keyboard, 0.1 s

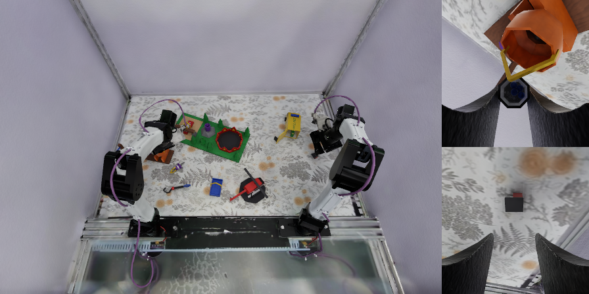R 447 881 494, -9 97 24, 94 1 34, 56. L -332 854 503, -40 86 31, 43 47 -77, 32. Camera 965, -2 86 51, 100 2 0

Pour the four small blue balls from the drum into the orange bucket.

R> x1 L> w1 k1 j3 x32
